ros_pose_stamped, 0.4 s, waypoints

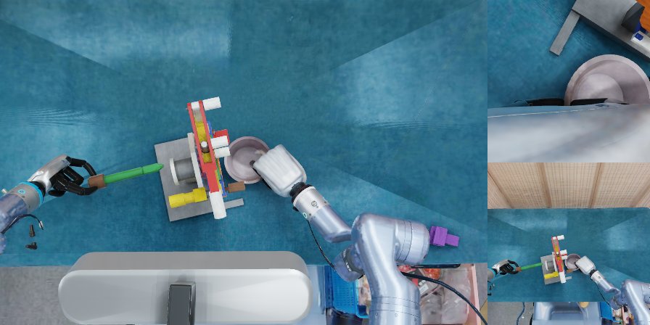R 386 -74 45, -13 42 -90, 74 64 19, 5, tips -12 97 105, -31 101 136, -35 76 91, -47 74 74, -61 70 60. L 358 296 109, -3 -89 -45, 78 26 -57, 30, tips 9 94 119, 30 115 146, 31 83 91, 43 84 73, 56 79 58. Camera 235 -33 1152, 16 0 -99, 1 -100 0
right_pose: {position: {x: 0.3856, y: -0.0735, z: 0.0451}, orientation: {x: -0.388, y: -0.893, z: -0.173, w: 0.150}}
right_gripper: {position: 0.0052}
right_thumb: {thumb_x: -0.0123, thumb_y: 0.0968, thumb_z: 0.1054}
right_index: {index_x: -0.0314, index_y: 0.1008, index_z: 0.1357}
right_middle: {middle_x: -0.0347, middle_y: 0.0763, middle_z: 0.0909}
right_ring: {ring_x: -0.0471, ring_y: 0.0742, ring_z: 0.0743}
right_little: {little_x: -0.0606, little_y: 0.0695, little_z: 0.0601}
left_pose: {position: {x: 0.3577, y: 0.2962, z: 0.1087}, orientation: {x: 0.377, y: 0.765, z: -0.476, w: 0.214}}
left_gripper: {position: 0.0299}
left_thumb: {thumb_x: 0.0085, thumb_y: 0.0943, thumb_z: 0.1189}
left_index: {index_x: 0.0300, index_y: 0.1151, index_z: 0.1459}
left_middle: {middle_x: 0.0306, middle_y: 0.0834, middle_z: 0.0908}
left_ring: {ring_x: 0.0429, ring_y: 0.0844, ring_z: 0.0726}
left_little: {little_x: 0.0564, little_y: 0.0789, little_z: 0.0582}

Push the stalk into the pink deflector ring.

right_pose: {position: {x: 0.3831, y: -0.0694, z: 0.0428}, orientation: {x: -0.384, y: -0.894, z: -0.174, w: 0.149}}
right_gripper: {position: 0.0000}
right_thumb: {thumb_x: -0.0123, thumb_y: 0.0968, thumb_z: 0.1053}
right_index: {index_x: -0.0314, index_y: 0.1007, index_z: 0.1356}
left_pose: {position: {x: 0.3416, y: 0.2855, z: 0.1250}, orientation: {x: 0.382, y: 0.748, z: -0.500, w: 0.209}}
left_gripper: {position: 0.0000}
left_thumb: {thumb_x: 0.0088, thumb_y: 0.0938, thumb_z: 0.1200}
left_index: {index_x: 0.0300, index_y: 0.1154, index_z: 0.1460}
